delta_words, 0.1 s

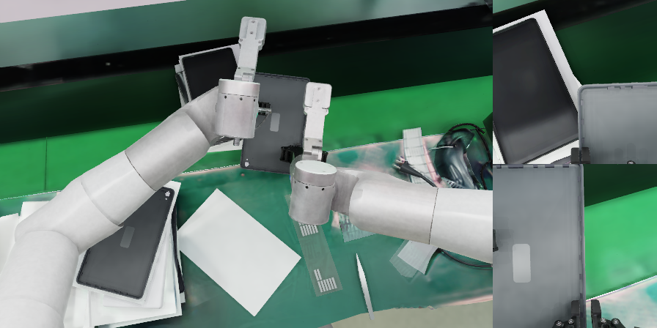R 114 785 359, 7 77 63, 99 1 -12, 11. L 2 759 444, 6 85 53, 99 0 -13, 2. Camera 852, 0 92 38, 100 0 0

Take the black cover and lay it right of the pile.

R away 1 tipaway 0 close 11 L right 1 up 1 tipaway 0 close 2
